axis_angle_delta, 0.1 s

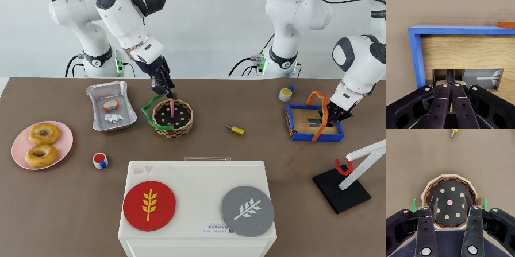R 369 -81 166, 4 43 -90, 100 -9 0, 40. L 392 494 13, -1 -7 -100, -1 -100 7, 0. Camera 1059 -40 887, -59 4 -80, 2 100 3

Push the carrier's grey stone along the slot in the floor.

right position: 0.0 0.0 0.0; rotation: -0.78 -0.07 -0.62 0.1; gripper: 4.0
left position: 0.0 -0.2 0.2; rotation: -0.78 -0.24 -0.58 1.8; gripper: 0.0
